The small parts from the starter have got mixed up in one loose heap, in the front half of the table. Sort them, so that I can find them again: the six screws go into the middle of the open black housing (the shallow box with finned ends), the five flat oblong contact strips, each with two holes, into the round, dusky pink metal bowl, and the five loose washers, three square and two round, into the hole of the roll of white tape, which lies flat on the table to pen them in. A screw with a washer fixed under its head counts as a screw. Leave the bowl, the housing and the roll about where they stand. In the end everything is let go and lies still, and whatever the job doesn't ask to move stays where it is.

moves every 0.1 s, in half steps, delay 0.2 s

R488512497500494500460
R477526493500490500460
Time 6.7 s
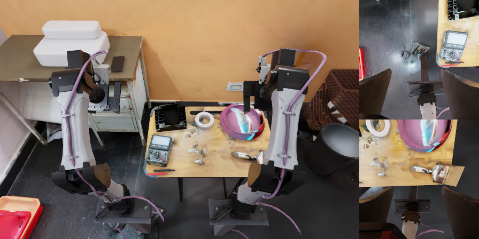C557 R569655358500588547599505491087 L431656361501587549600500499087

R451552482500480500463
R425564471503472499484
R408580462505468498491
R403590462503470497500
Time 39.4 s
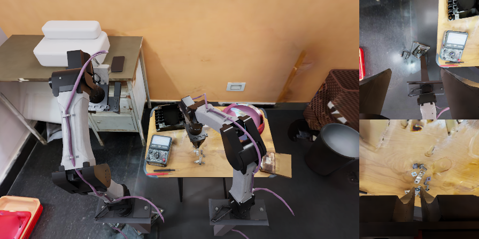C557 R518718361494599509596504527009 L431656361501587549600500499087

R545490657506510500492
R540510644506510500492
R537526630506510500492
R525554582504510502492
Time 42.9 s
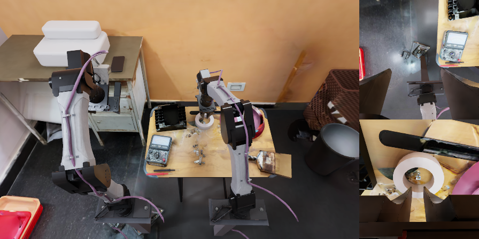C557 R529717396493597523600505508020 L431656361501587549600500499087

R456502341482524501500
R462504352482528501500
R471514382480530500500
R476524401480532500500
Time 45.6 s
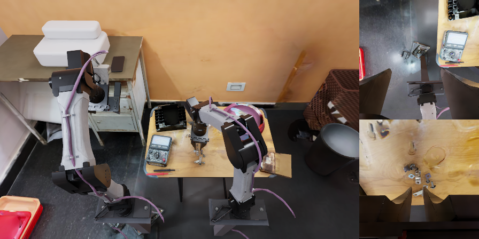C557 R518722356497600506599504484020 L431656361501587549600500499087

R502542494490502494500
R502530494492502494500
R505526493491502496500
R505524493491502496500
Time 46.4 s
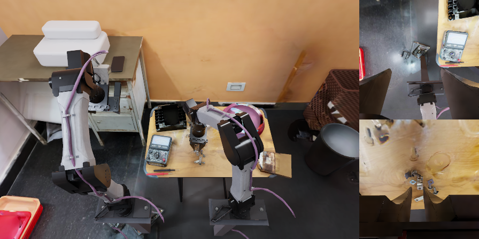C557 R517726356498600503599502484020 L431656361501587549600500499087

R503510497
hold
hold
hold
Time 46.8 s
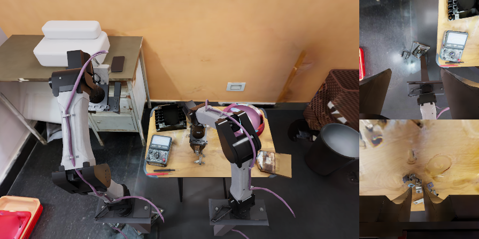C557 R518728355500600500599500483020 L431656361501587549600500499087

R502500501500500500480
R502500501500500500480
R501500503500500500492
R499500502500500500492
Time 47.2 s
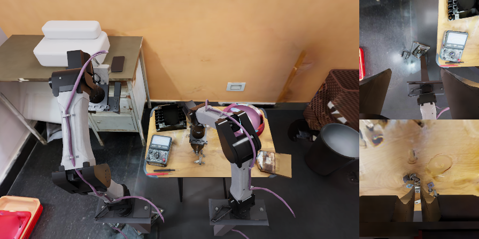C557 R518728355499600500599501483009 L431656361501587549600500499087

R500500500500500500492
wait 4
R498486506506500502492
R494470508511500505492
R491450516518500510492
R488428523525500513492
R513416542523498512492
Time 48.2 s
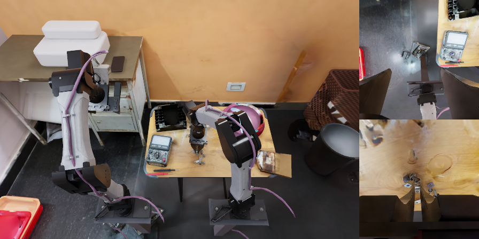C557 R518728355499600500599501483009 L431656361501587549600500499087

R539416557518498508492
R581428581514496504492
R605438596514492502492
R621450600513488499492
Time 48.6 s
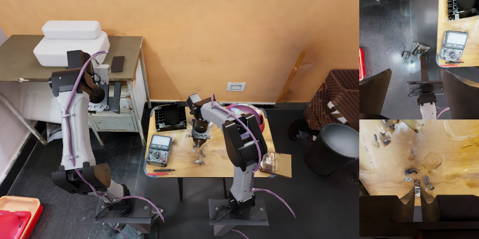C557 R521719361496600507598505481009 L431656361501587549600500499087

R625464595509484495492
R625472591507482494492
R625472595509482495492
R624478597509482493492
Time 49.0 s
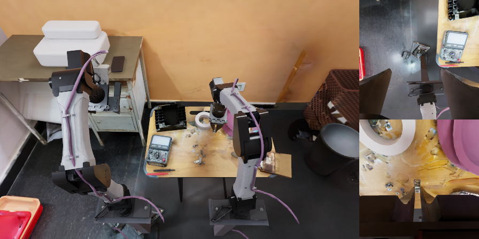C557 R541712376497599511598505480009 L431656361501587549600500499087

R624484599509484493492
R599516580508484492492
R581544562508484492492
R545560534508484492492
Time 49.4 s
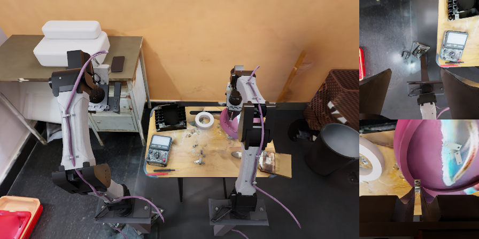C557 R562711392499599513598503483009 L431656361501587549600500499087

R522562520508486492492
R511548500502490494492
R508540490498494495492
R507522494498496495492
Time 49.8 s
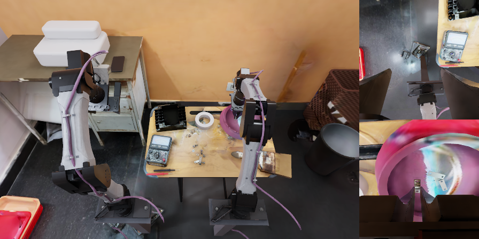C557 R568722399500598517599502488009 L431656361501587549600500499087

R509512495498496495492
R508504497
R508502497
R505502498
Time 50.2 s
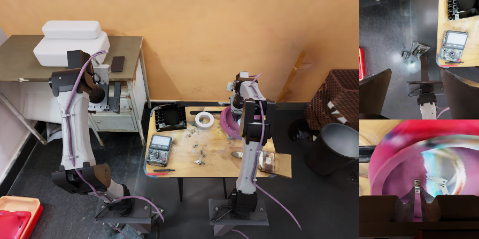C557 R569725398500599517599502489009 L431656361501587549600500499087

R507502499
R505502498
R504502500
hold
hold
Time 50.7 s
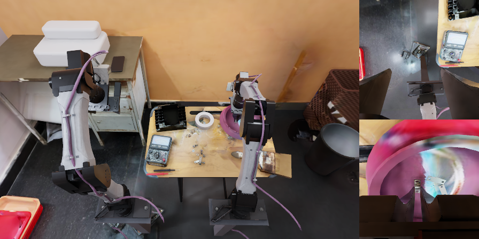C557 R569726398501599516600500490009 L431656361501587549600500499087

hold
hold
R500498500502500501514
R500496500502500501509
R498470499506500500506
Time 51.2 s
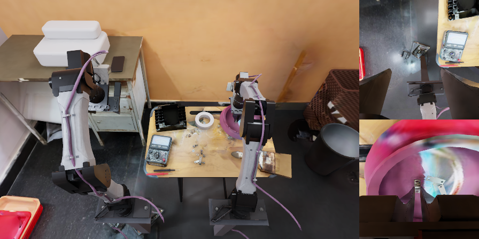C557 R570726398502599516600500491010 L431656361501587549600500499087

R498440504513500499500
R490404494522500498500
R481366483529500497500
R453376463527500498500
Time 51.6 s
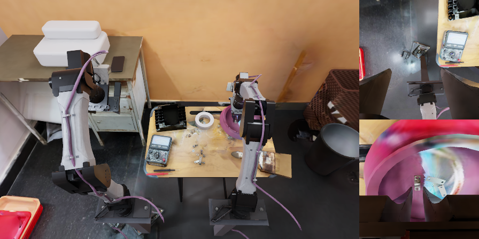C557 R569725397502599517600500491018 L431656361501587549600500499087

R422410442515500500500
R391454418501500503500
R381476405493500506500
R380484398491504505500
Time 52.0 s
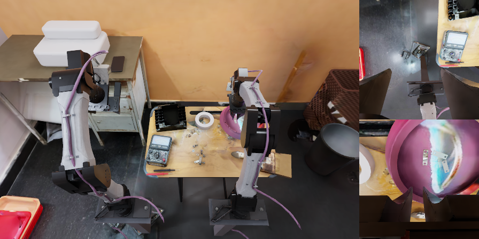C557 R562711390503597525600499493018 L431656361501587549600500499087

R382486399495506507500
R385492401495506507500
R387498401493508506500
R396502411493508506500
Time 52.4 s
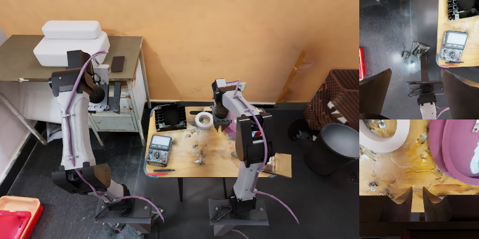C557 R542713373500599517600500498018 L431656361501587549600500499087

R404502417492508508500
R425508434492508508500
R439514449492508510500
R458516470494508510500
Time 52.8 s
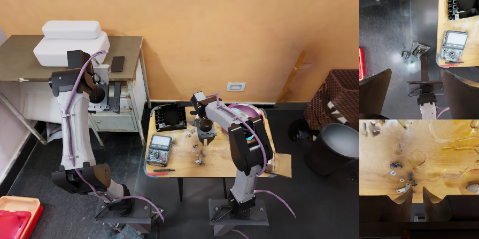C557 R526716358500600509600500501018 L431656361501587549600500499087

R470520483496508509500
R482512490497506507500
R485506489496504505500
R486500492498502506500
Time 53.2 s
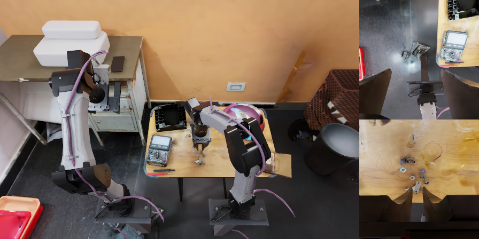C557 R521720354499600507600502499018 L431656361501587549600500499087

R486498492498502506500
R486498492498502506500
R488498493498502506500
R490498494
R493498495
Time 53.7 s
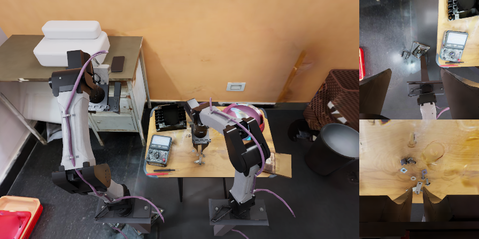C557 R520721354498600507600502498018 L431656361501587549600500499087

R496498498
hold
hold
hold
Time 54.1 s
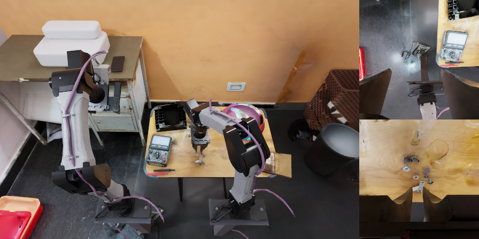C557 R519721353496600505600504497018 L431656361501587549600500499087

R497510501498500499500
R495522502497500497500
R495538502493500495500
R498548499490500494500
R503542499492500494500
R503532499493500495500
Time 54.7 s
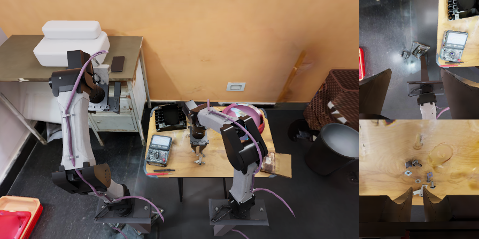C557 R518724353497600504600503497018 L431656361501587549600500499087

R503518499
R503512499
R502506501
R502506501
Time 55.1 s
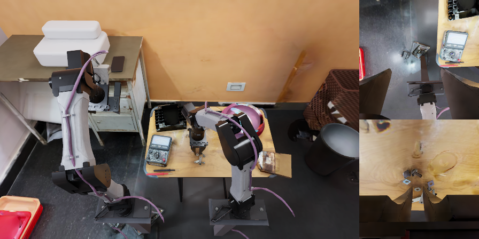C557 R518728353499600501600501497018 L431656361501587549600500499087

R502506501
R502506501
R502504501
R502504501
R502504501
R502504501
R502504501
R500504500
R500504500
R500504500499500497482
R500504500498500499482
R500504500498500499491
R498504499498500499491
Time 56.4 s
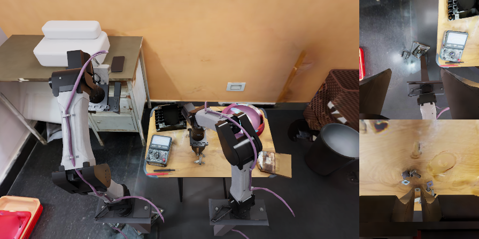C557 R518728353499600501600501497010 L431656361501587549600500499087

R498504499500500500491
R500504500
R500504500
R498504499
R498504499
R500504500
R500504500
R498504499
R498504499
R500504500
R500504500
R498504499
R498504499
R498504499
R496490505503500503491
R494476508508500506491
R489454515517500511491
R486432522524500514491
R496418552522508514491
R506420578515514511491
R525436618510528508491
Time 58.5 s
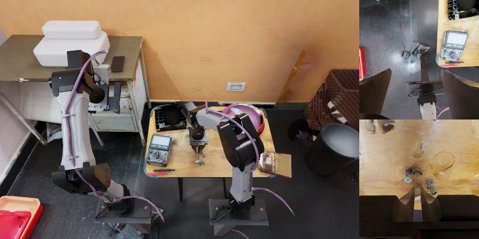C557 R518725355497600505600503497010 L431656361501587549600500499087

R542458645507538505491
R551476649501544503491
R546478649500544504491
R538486637503546503491
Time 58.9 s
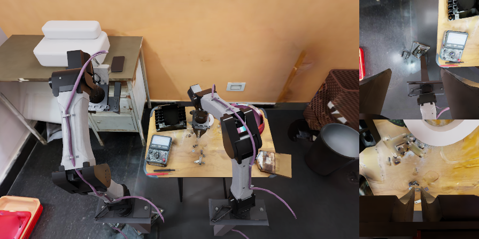C557 R521718373496599509598506483010 L431656361501587549600500499087

R532496626505546504491
R522518576503548503491
R516538539501550503491
R510534513501540503491
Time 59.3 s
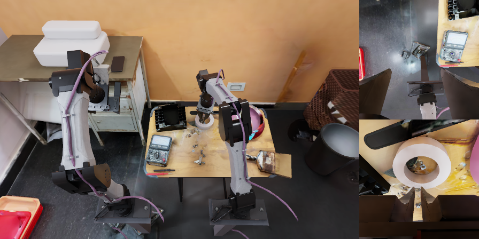C557 R526720394497600508592506460010 L431656361501587549600500499087

R509530499499530502491
R512516496497518501491
R512502498498512499491
R513494501500508500491
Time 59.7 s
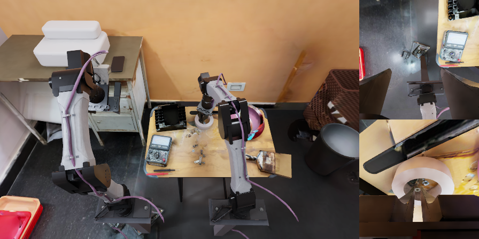C557 R526726396498600508583507445010 L431656361501587549600500499087

R513494501500506500491
R513494501
R513494501
R513494501
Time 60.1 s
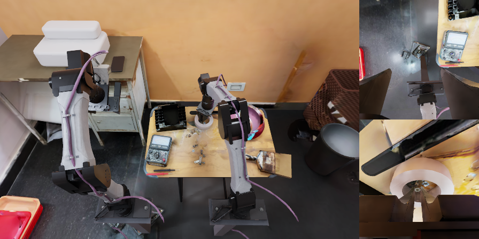C557 R526727396498600508582506443010 L431656361501587549600500499087

R509496499
R505494498
R501496498
R501494498
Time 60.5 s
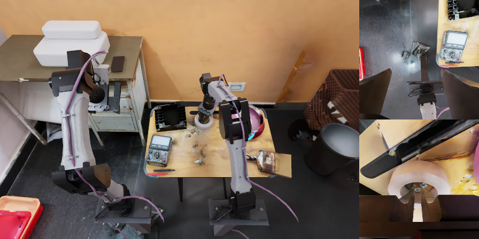C557 R527727396498600508581506442010 L431656361501587549600500499087

R500494500
R500494500
R499494502
R499494502
R499494502
R499494502
R499494502
R499492502502500501514
R499492502502500501509
R500474504506500500507
R500458506512500503500
R500434506516500504500
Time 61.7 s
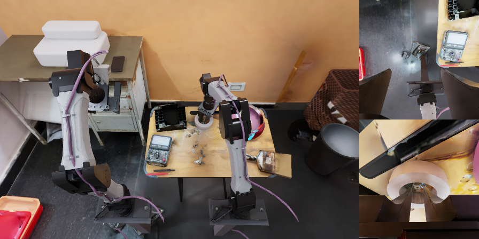C557 R527727396498600508581506442020 L431656361501587549600500499087

R499418502519500506500
R490436461511510505500
R482460419503518503500
R471486388494536504500
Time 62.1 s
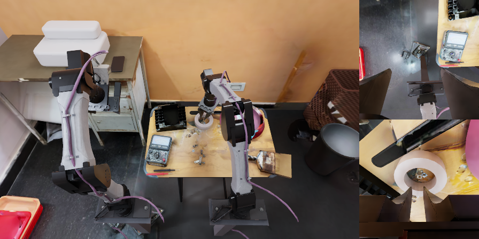C557 R527718395497599515581511442019 L431656361501587549600500499087

R458498377491548505500
R458506383490556504500
R464512399490562502500
R473526428490566502500
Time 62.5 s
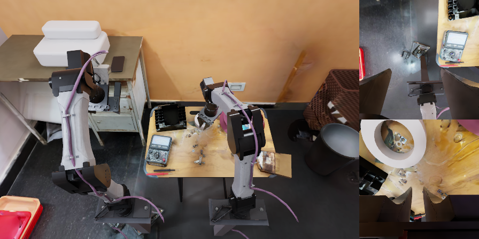C557 R524715375497599511570510429019 L431656361501587549600500499087

R477538447490568502500
R483540473493552501500
R486534488495536502500
R487520499499520502500
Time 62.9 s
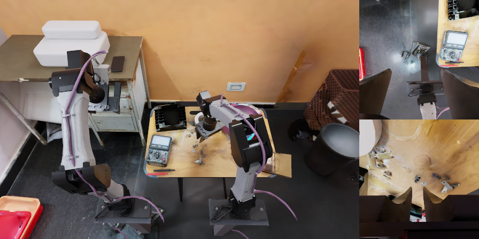C557 R520719362499600505544505411019 L431656361501587549600500499087

R488512497500510500500
R490508498
R490506498
R490506498
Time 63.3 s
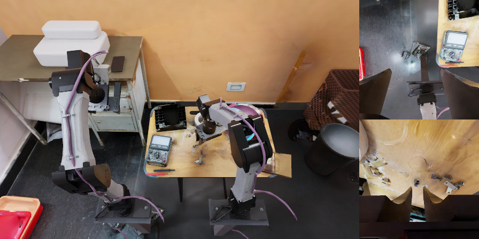C557 R519721361499600504533504406019 L431656361501587549600500499087

R492506499
R494504498
R498504499
R498504499
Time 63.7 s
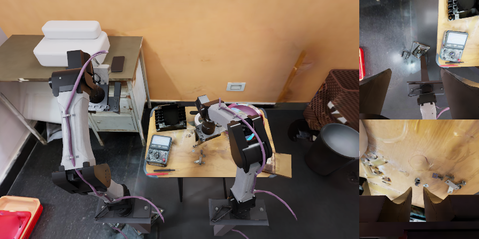C557 R518721361499600505533505406019 L431656361501587549600500499087

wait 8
R498512499496500498500
R496520498
R496534498493500497500
R498540499491500496500
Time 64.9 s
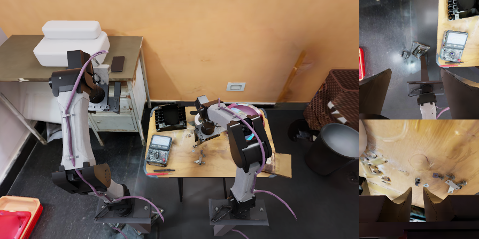C557 R518722361499600504533505406019 L431656361501587549600500499087

R501536498491500496500
R500528500494502498500
R499512502
R500506500
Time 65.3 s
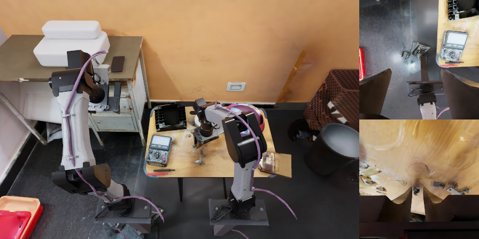C557 R517728361501600500533500406019 L431656361501587549600500499087

R501506498
R501506498
R501506498
R501506498
R501504498
R501504498
R501504498
R501504498
R501504498
R501504498
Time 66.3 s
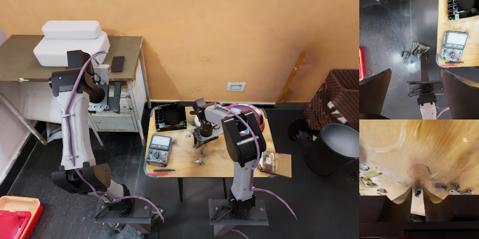C557 R517728361501600500533500405019 L431656361501587549600500499087

R501504498
R501504498498498499481
R501504498498498499481
R503504499499498497491
R503504499499498497491
R503504499499498497491
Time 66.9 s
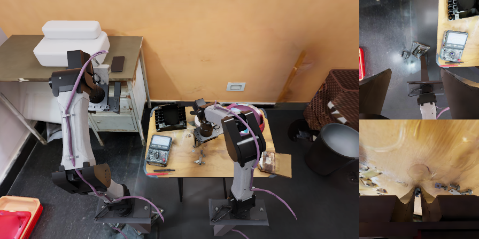C557 R517728361501600500532500405009 L431656361501587549600500499087

R503504499
R503504499
R503504499
R503504499
R503504499
R503504499
R503504499
R503504499
R503504499
R503504499
R503504499
R503504499
R503504499
R498490504504498502491
R497476507507498503491
R494454515515498506491
R491434522522498509491
R467410547528484510491
R448392569534470507491
R418392604543442505491
R405408621548422500491
R401442624546408493491
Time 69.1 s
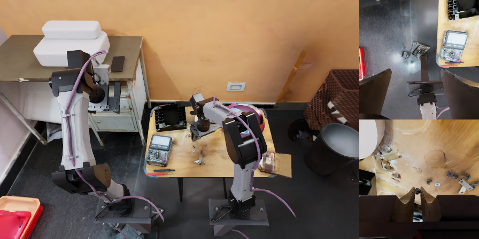C557 R511720368497599510540511409009 L431656361501587549600500499087

R401460624548402489491
R402464626556398491491
R405462625560398490491
R420480605556408491491
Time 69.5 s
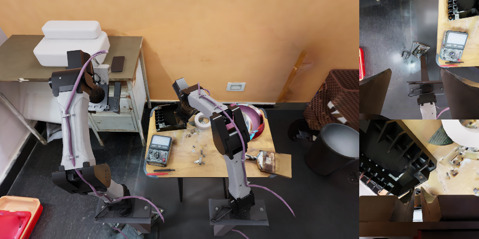C557 R495716389489595530573528438009 L431656361501587549600500499087

R434500587551420493491
R464524546530440491491
R484536517511458489491
R491522505502472494491
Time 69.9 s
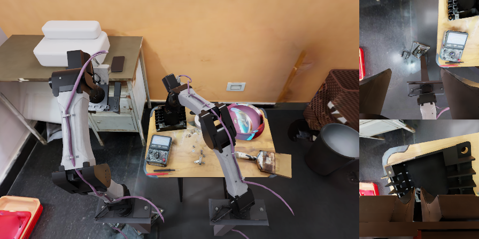C557 R483720407476585547591536481009 L431656361501587549600500499087

R489506506504482500491
R488492508505486504491
R490492504503490503491
R493492501501490503491
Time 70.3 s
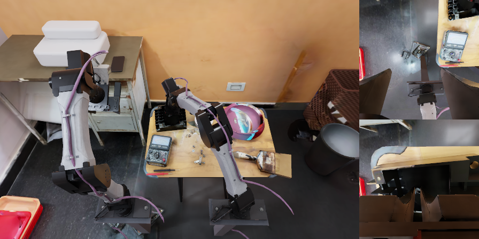C557 R483727408475586545595531492009 L431656361501587549600500499087

R493494501501492503491
R493492501501492503491
R493492501501492503491
R493492501501492503491
R493492501501494503491
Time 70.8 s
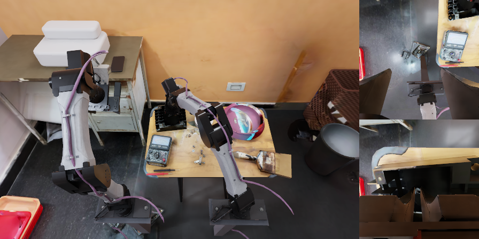C557 R482727408475585545595531494009 L431656361501587549600500499087

R495494502
R497494503
R498494504
R500494504
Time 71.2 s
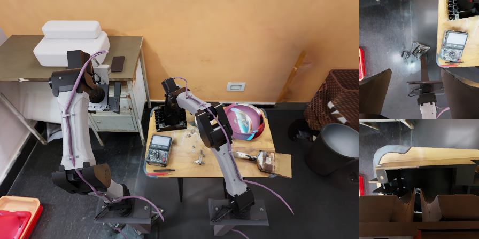C557 R482727408473585545595532497009 L431656361501587549600500499087

R501494503
R501494503
R503494503
R501494503
R501494503
R501494503
R501492503500502500514
R501492503502502501509
R500468504505502504507
